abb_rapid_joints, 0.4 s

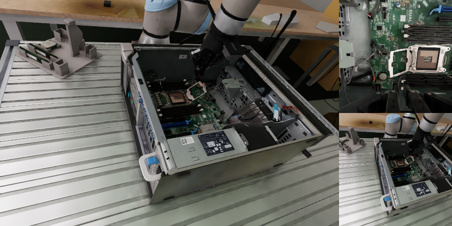R joints 78 -104 132 -107 -93 -192, 306 61 122, -21 1 -98, 0 -100 -1, 13. Camera 747 -278 470, -58 36 -73, 32 93 20
MoveAbsJ [78.2,-104.1,132.3,-107.2,-92.8,-192.4], vmax, fine, tool0;
g_MoveTo 13.0;

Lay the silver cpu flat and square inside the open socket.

MoveAbsJ [66.3,-114.9,124.7,-91.0,-94.0,-199.6], vmax, fine, tool0;
g_MoveTo 49.7;
